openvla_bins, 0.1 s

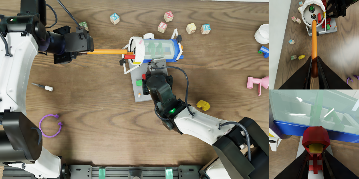R 65 -72 823, -14 -66 73, 99 -14 7, 27. L -165 -124 718, 53 3 85, 7 99 -8, 15. Camera 856, 4 -31 -95

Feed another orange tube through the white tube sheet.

128 128 128 128 128 128 0 129 128 128 128 128 128 0
